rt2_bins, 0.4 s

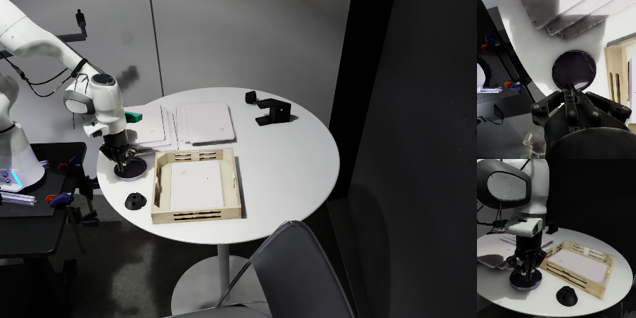R 424 -112 47, -1 -1 -100, 97 -24 -1, 7. Camera 828 -1202 1006, 0 76 -65, 100 0 0

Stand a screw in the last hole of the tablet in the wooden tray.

0 128 128 118 128 128 128 232
